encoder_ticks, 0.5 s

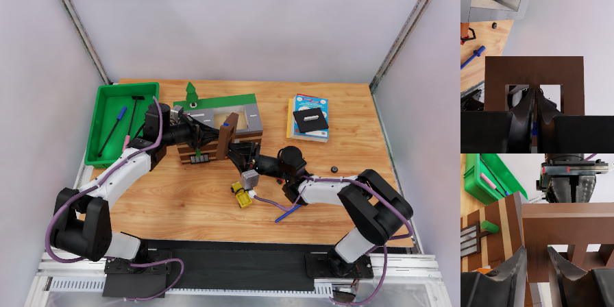R joints 39 92 34 62 -40 -62, 287 34 209, 19 98 5, 40 -12 91, 22. L joints -17 80 53 2 40 -89, 329 64 244, 48 -81 -33, 40 -13 91, 0. Camera -164 19 960, 51 1 -86, 2 -100 0
2493,3100,2439,2758,1589,1337,22,1858,2959,2647,2068,2498,1039,0

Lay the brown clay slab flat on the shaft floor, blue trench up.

2497,3102,2439,2768,1581,1339,0,1844,2956,2647,2064,2517,1043,25
